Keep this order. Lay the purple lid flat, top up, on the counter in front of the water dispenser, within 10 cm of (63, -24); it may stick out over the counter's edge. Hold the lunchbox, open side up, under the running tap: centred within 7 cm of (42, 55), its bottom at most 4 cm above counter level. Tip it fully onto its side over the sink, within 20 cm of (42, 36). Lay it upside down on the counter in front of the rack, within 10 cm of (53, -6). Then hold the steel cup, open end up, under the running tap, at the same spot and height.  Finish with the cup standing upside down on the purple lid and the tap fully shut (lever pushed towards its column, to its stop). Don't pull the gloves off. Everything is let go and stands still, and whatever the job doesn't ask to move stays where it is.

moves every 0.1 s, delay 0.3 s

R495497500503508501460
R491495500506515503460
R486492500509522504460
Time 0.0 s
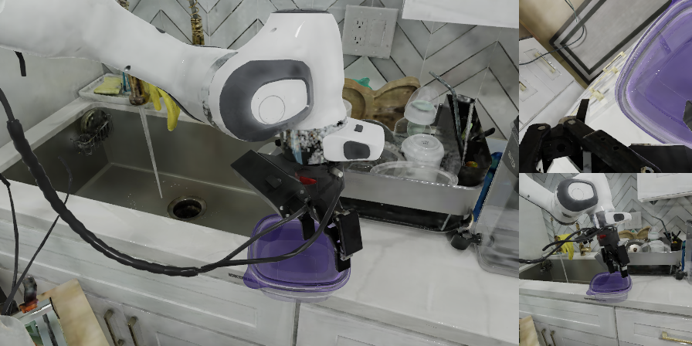C537 R525618351515597483457522588088e412512318

R483489498510525505464
R484486498510525505473
R485485498509523505483
R486486499508520504492
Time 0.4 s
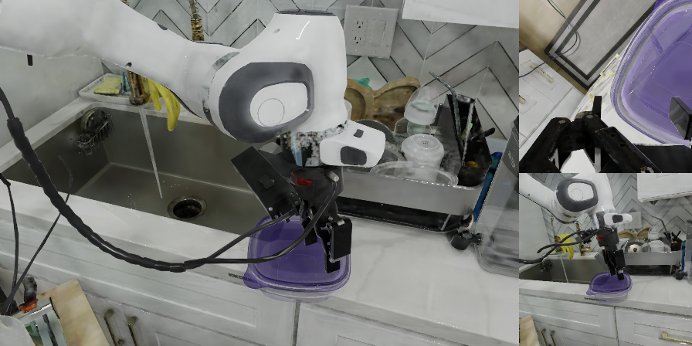C537 R523618352511598486469517593062e412512318

R487487499508519504500
R488488499507518504500
R487489499507517504500
R489490499506514504500
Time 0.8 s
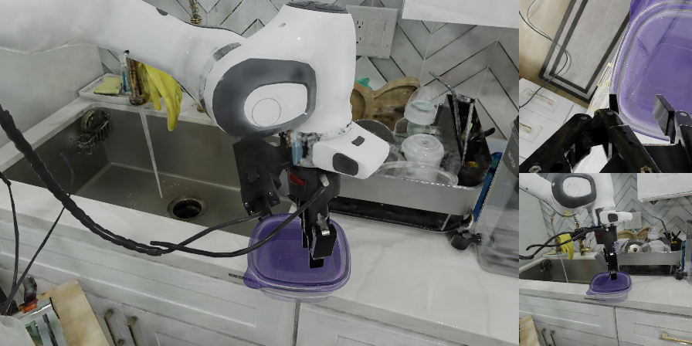C537 R520616351505600493489508599039e409512316

R491491499505510503500
R493492499503506502500
R494494499502504502500
R494494500502503502500
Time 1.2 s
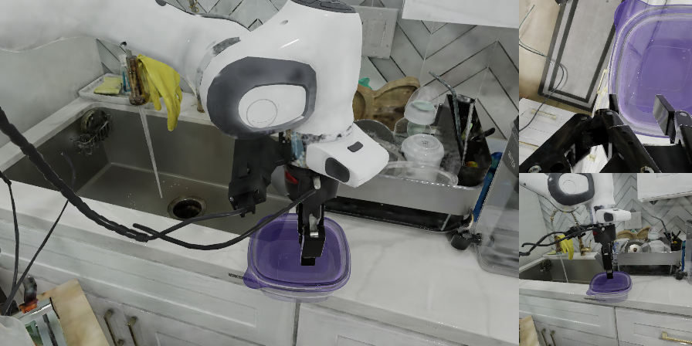C537 R517614351502600498504502600039e408512315

R495495500501503502500
R495495500501503501500
R496495499
R498496499
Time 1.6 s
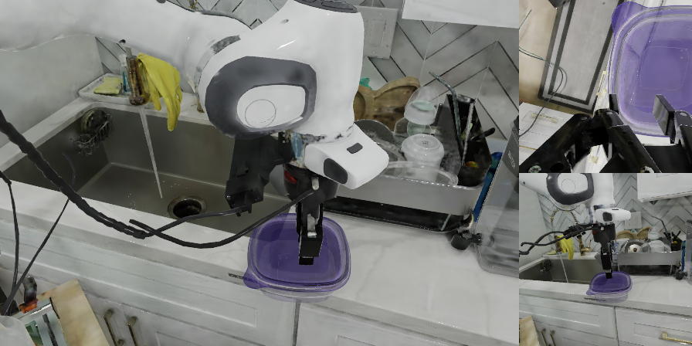C537 R517614351501600499505501600039e407512315

R499497499
hold
hold
hold
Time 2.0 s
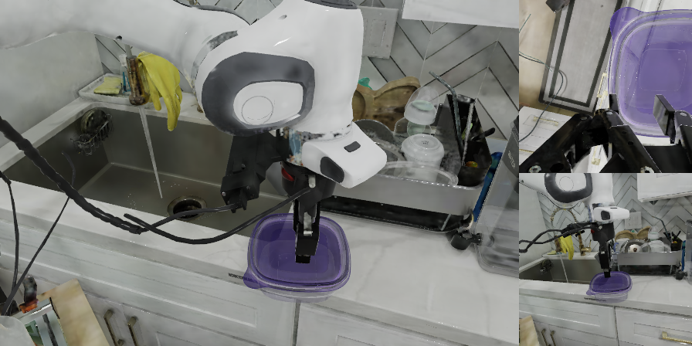C537 R516613351500600500507500600039e406512315

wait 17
R500512496
R499522493500501500500
R499524492
R500526491
R501524492
R501522493
